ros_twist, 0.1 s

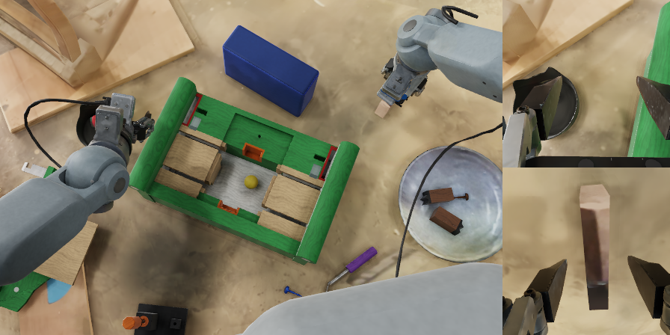R 547 -389 92, 14 -15 -98, 75 66 0, 55. L 565 224 191, 67 -12 -74, -31 -94 -12, 65. Camera 109 56 1221, 26 -5 -96, -20 -98 0

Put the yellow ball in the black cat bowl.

right_twist: {linear: {x: 0.000, y: 0.000, z: 0.000}, angular: {x: 0.00, y: 0.00, z: 0.00}}
right_gripper: {position: 0.056}
left_twist: {linear: {x: -0.187, y: -0.213, z: 0.010}, angular: {x: 0.06, y: -0.04, z: -1.05}}
left_gripper: {position: 0.066}
